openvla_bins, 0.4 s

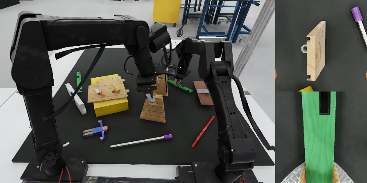R 236 -48 888, -8 72 69, 73 -43 54, 23. L 62 -6 564, 33 68 66, -19 73 -66, 90. Camera 563, 0 -76 -65

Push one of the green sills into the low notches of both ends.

127 112 101 130 134 133 0 135 143 118 165 133 103 255
